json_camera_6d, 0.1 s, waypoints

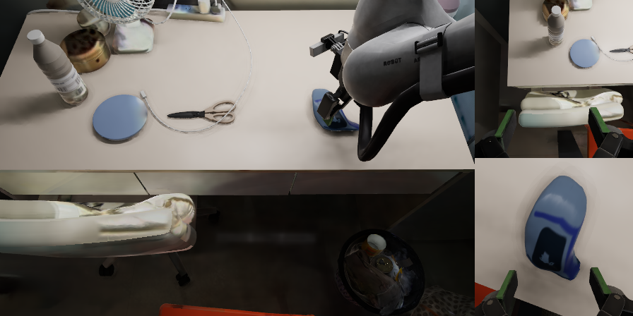R 244 -105 780, 2 47 88, 84 -49 23, 90. L -445 -93 395, 0 -5 100, 100 0 0, 90. Camera 1445, -1 -46 -89
{"right": {"position": [0.244, -0.105, 0.780], "rotation": [-0.538, -0.739, 0.405, 0.842, -0.485, 0.234], "gripper": 0.090}, "left": {"position": [-0.445, -0.093, 0.395], "rotation": [0.000, -0.999, -0.046, 1.000, 0.000, -0.001], "gripper": 0.090}}

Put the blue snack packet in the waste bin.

{"right": {"position": [0.227, -0.127, 0.795], "rotation": [-0.509, -0.759, 0.406, 0.861, -0.455, 0.230], "gripper": 0.091}, "left": {"position": [-0.445, -0.093, 0.395], "rotation": [0.000, -0.999, -0.046, 1.000, 0.000, -0.001], "gripper": 0.090}}
